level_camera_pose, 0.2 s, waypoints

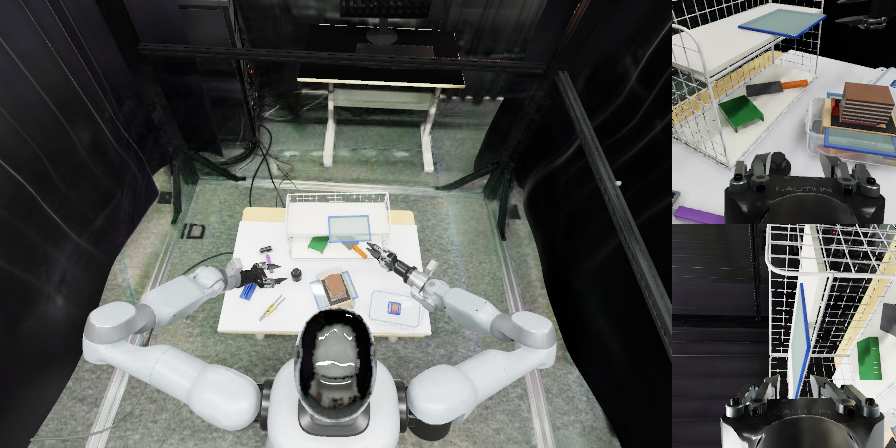R 137 1191 718, -75 6 66, 7 100 -2, 35. L -184 1269 649, 72 57 40, 49 0 -87, 56. Camera 1406, 1 82 57, 100 -1 0
R534798429425506566507600498035 L454817412572557540549500413056

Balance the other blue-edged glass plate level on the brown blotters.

R536800432426504567504600499034 L454817412572557540549500413055
